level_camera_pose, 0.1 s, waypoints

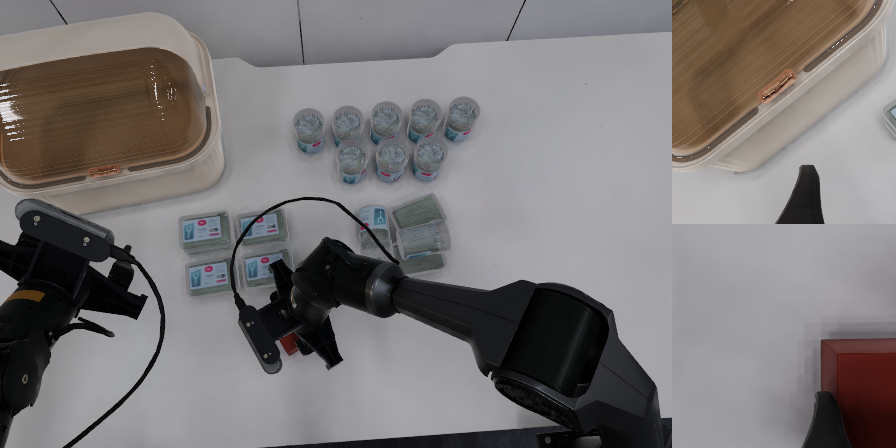R -61 799 126, -22 97 -13, -53 0 85, 49. L -283 586 190, -3 68 73, 87 37 -31, 65. Camera 845, 0 94 34, 100 0 0
R485700282478597487447500585049 L429647298497568573587537469065

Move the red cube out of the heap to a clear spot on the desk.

R485700281478597487448500586043 L430646298497568573587537469066
